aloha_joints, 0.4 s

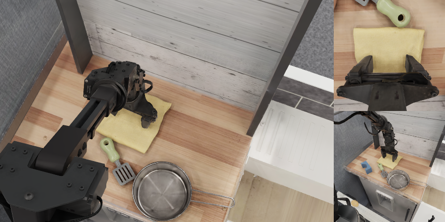R joints 8 30 13 2 49 11, 344 64 22, 1 0 -100, 3 100 0, 51. Camera 81 -119 766, 36 16 -92, 39 -92 0
[0.143, 0.525, 0.230, 0.032, 0.859, 0.200, 1.00]

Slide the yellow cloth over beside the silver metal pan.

[0.149, 0.564, 0.228, 0.020, 0.822, 0.215, 1.00]
